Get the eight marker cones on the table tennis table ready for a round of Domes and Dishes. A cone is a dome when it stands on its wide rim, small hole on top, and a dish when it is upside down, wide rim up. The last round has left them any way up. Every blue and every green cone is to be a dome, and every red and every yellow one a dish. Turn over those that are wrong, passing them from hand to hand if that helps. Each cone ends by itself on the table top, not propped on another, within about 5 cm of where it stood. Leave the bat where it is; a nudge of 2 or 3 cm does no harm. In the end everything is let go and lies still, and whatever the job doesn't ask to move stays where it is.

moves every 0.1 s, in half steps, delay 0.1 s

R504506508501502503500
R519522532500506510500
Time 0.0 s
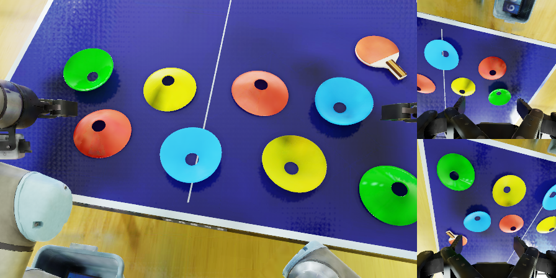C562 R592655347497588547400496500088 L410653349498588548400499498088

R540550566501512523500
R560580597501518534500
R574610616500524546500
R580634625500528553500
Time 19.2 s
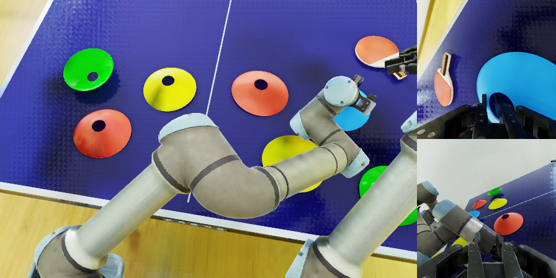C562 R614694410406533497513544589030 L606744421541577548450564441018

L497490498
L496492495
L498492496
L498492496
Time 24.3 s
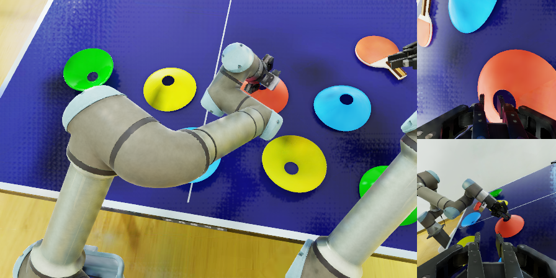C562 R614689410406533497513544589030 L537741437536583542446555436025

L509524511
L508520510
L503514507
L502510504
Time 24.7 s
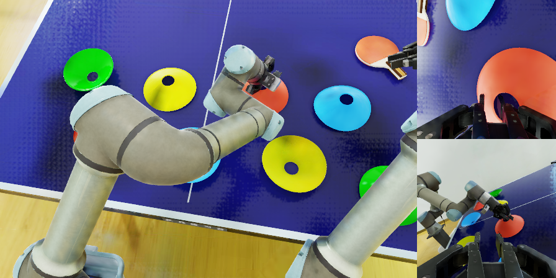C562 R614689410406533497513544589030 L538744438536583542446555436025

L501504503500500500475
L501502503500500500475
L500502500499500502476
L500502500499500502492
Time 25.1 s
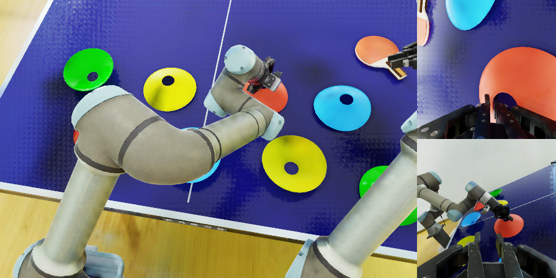C562 R614689410406533497513544589030 L539745439536583542446555436008

L497494498499500502493
L494484498500500500493
L492474497496496495493
L489468498494494491493
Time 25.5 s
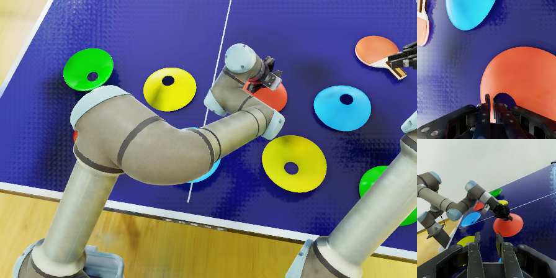C562 R614689410406533497513544589030 L538744439536584541446555436007

L488468497484488484494
L488468497482486480494
L488468497477482477494
L486466495478484475494
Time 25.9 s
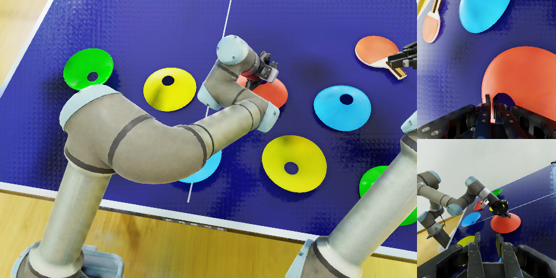C562 R614689410406533497513544589030 L536740438540584537454553429006

L483466496477484477494
L483466496477484477494
L483468496475484480494
L483468496475484480494
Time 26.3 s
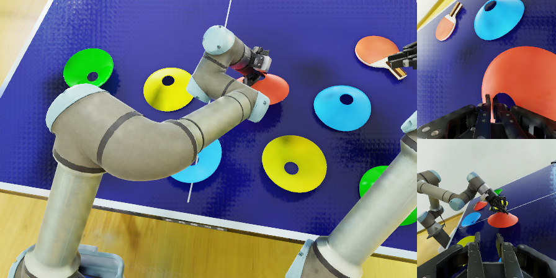C562 R614689410406533497513544589030 L533734437549582529471546416006

L483468496475484480494
L483468496475484480494
L482468495472484481494
L482468495474484482494
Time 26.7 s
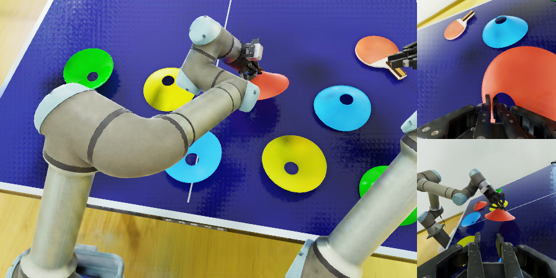C562 R614689410406533497513544589030 L531730436556580521483536408006

L482468495472484484494
L481470496472486484494
L481468496470486484494
L480470494470486484494
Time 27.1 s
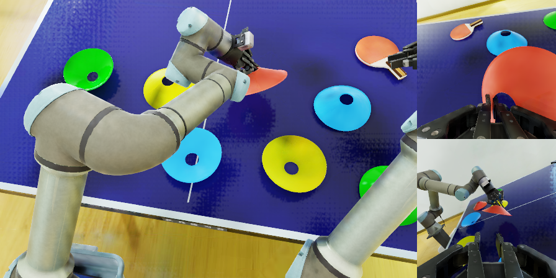C562 R614689410406533497513544589030 L527725435563577512497518402006

L480474494469486486494
L480474494470486487494
L481476496470486487494
L482480495469486489494
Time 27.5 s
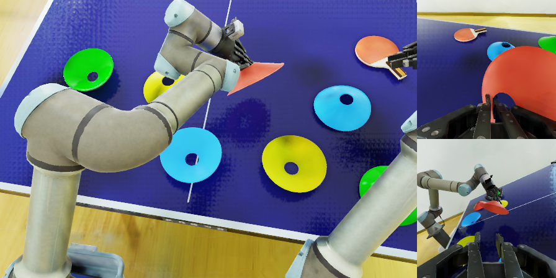C562 R614689410406533497513544589030 L524720433569572503506498400006

L483480496467488487494
L485482494466488489494
L488486497466490489494
L489488498467488492494
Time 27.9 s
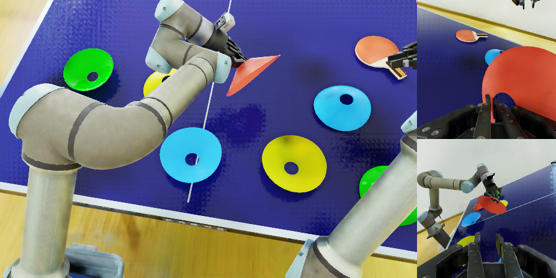C562 R614689410406533497513544589030 L521717432574567494513477403006

L493492500479494495494
L496496499491496499494
hold
hold
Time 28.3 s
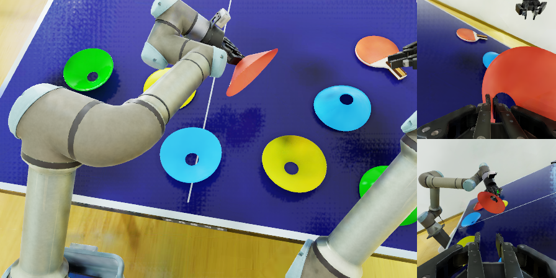C562 R614689410406533497513544589030 L520715432576564490516466407006

hold
hold
R483504510506500499500
R441512537526494498500
R376522568551486496500
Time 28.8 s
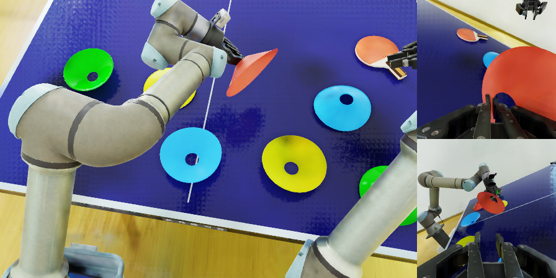C562 R614689410406534497513543589030 L520715432576564490516466407006

R317528588574478495500
R277526585587474496500
R262518572592470500500
R269508551588470502500
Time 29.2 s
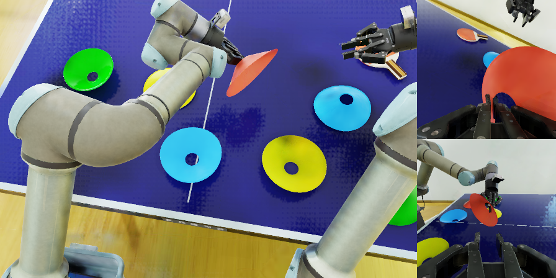C562 R580694426407536502501497600030 L520716432576564490516466407006

R307502528573476504500
R370498510547484503500
R438500502521492502500
R483500500
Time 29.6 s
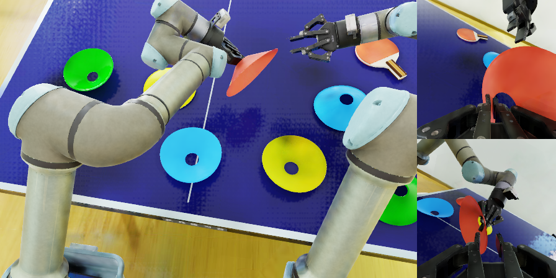C562 R549694431406534503488458590030 L520715432576564490516466407006

hold
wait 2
R490508500506498502510
R480514501512496501510
R473520501514494500509
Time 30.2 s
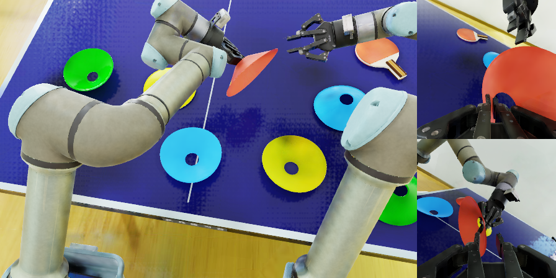C562 R548694431406534503487456589031 L520715432576564490516466407006

R473520501516494498500
R473516501510496500500
R470516501
R470510501
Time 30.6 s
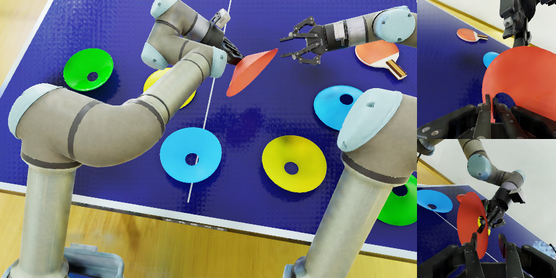C562 R543698431406534503484448584040 L520715432576564490516466407006

R470510501
R471508500500500500460
R472508498500500500460
R479506498500500500462
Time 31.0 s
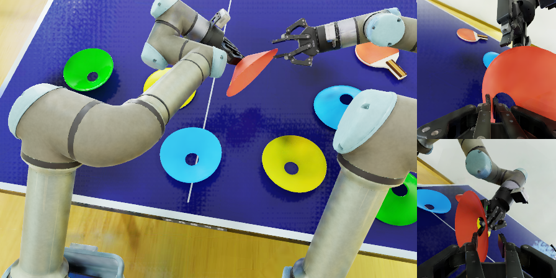C562 R538700432406534503484448584031 L520715432576564490516466407006

R486506500500500500477
R490502500500500500492
R493502500
R494500498 L503498499495506497514
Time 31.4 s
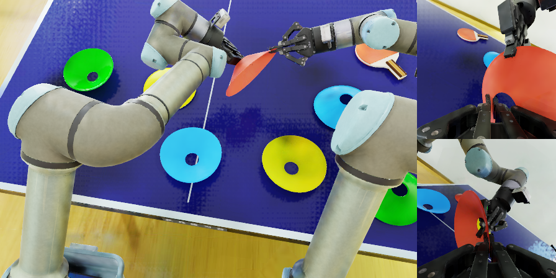C562 R536701432406534503484448584003 L519716432576564490516466407006

R497500498 L504498498492510494513
R497500498 L503496499485516490512
L499502497482518490500
L491496503487512494500
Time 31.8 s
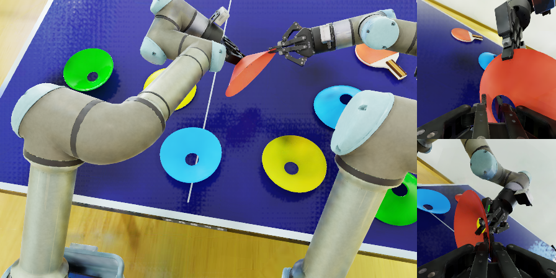C562 R535701432406534503484448584003 L519715432577561484511462408019

L481492506497504498500
L474488509
L474482509
L478482507
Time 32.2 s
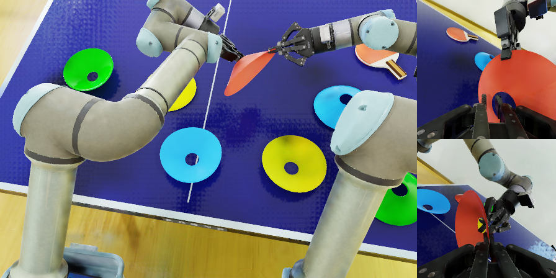C562 R535701431406533503484448584003 L516713433578558477505457410018

L481478506
R503506502484504499498 L482480505
R506512502471508497498 L482478505
R512520503457512495498 L482480505
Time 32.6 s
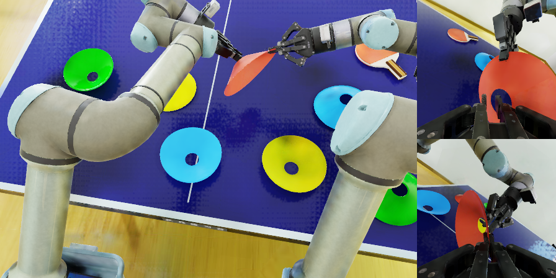C562 R535701431406534503485452587003 L513710434578558477505457410018

R515528503458512493498 L484478506
R515530506458512493498 L483480508501502498500
R518530505460512495498 L483478508
R518530505460514495498 L481480506
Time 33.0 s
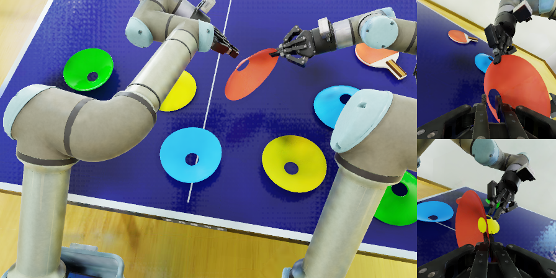C562 R537705432407538500491476597003 L510706435578558477505457410018

R518532505460514495498 L482484505
R518532505460514495498 L488486504
R518532505458514493498 L494492501
R518530505458514493498 L500498500
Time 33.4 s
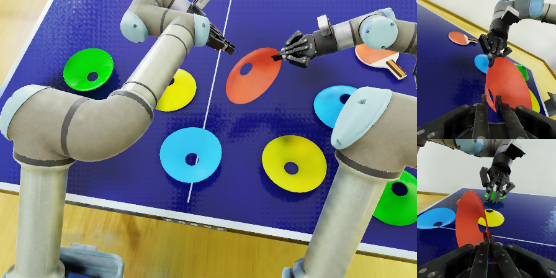C562 R540709433409541499498498600003 L507704435578558476504457410018

R517532504460514492498
R517532504461516493498
R517532504461516493498
R518532505461516493498
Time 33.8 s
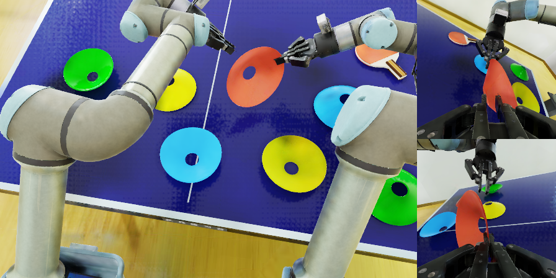C562 R543714433411544496509526596003 L507704435578558476504457410018

R517532504461516493498
R517532504461518490498
R515532506461518490498
R517534504461518490498
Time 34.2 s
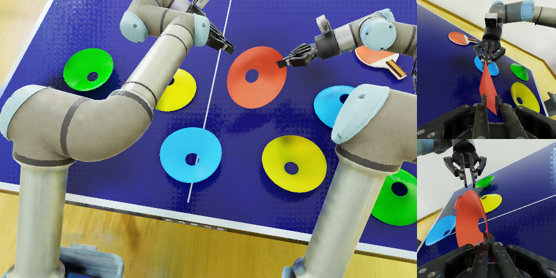C562 R545719434412548494520547586003 L507704435578558476504457410018

R517532504461516493498
R515532503462518491498
R514532505462518491498
R514534505463520490498
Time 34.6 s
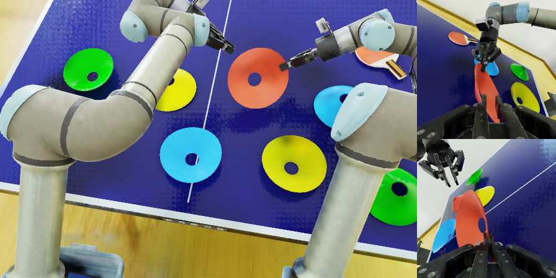C562 R548724435414551492532565569003 L507703435578558476504457410018

R514534505462518491498
R513534502462520491498
R513532502462520491498
R513534502463520490498
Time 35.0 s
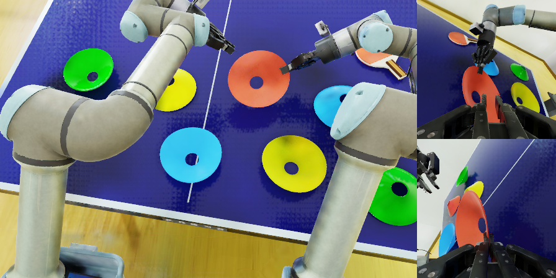C562 R549729436416553490542575551003 L507703435578558476504458410018

R512536503463520490498
R511534502465520488498
R509534501463520490498
R508534503470516491498
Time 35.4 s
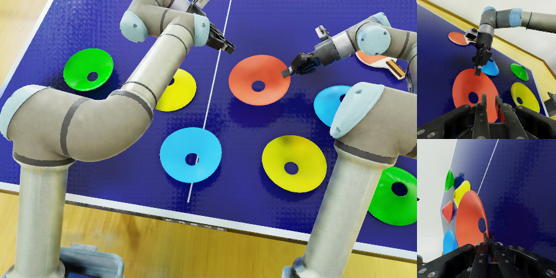C562 R552735436419557488553581524003 L507703435578558476504458410018

R508536503476514493498
R504536501489508495498
R503536499495502497498
R501530498
